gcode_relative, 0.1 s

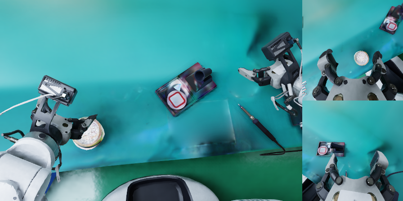R 467 -229 179, 74 37 -56, 50 -86 9, 107. L 370 271 181, 69 -31 -65, -47 -88 -8, 110. Camera 181 174 867, 26 -14 -95, -11 -99 11

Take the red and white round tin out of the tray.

T1 G91 G1 X0.6 Y1.7 Z-2.3 A-0.5 B-0.3 C3.3 S100.2
T2 G91 G1 X2.1 Y-11.0 Z-5.4 A1.5 B1.0 C-3.3 S102.8
